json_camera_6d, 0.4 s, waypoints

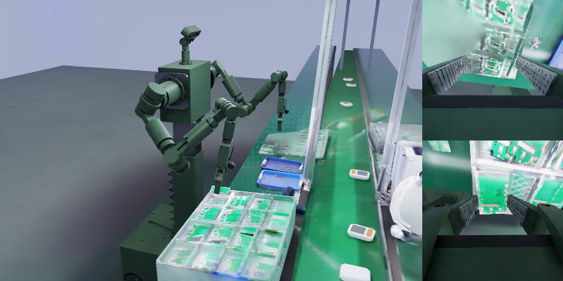R 31 203 1658, -15 92 36, -20 33 -92, 56. L 427 -72 2430, 0 94 34, -18 34 -92, 85. Base. Head 0 36. Camera 901, 0 -94 -34
{"right": {"position": [0.031, 0.203, 1.658], "rotation": [0.968, 0.213, -0.132, -0.199, 0.330, -0.923], "gripper": 0.056}, "left": {"position": [0.427, -0.072, 2.430], "rotation": [0.984, 0.064, -0.165, -0.177, 0.338, -0.924], "gripper": 0.085}, "base": [0.000, 0.000, 0.000], "head": [0.000, 0.620]}

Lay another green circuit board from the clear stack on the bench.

{"right": {"position": [0.089, 0.171, 1.792], "rotation": [0.948, 0.239, -0.209, -0.281, 0.328, -0.902], "gripper": 0.051}, "left": {"position": [0.428, -0.072, 2.430], "rotation": [0.985, 0.064, -0.163, -0.175, 0.338, -0.925], "gripper": 0.085}, "base": [0.000, 0.000, 0.000], "head": [0.000, 0.620]}
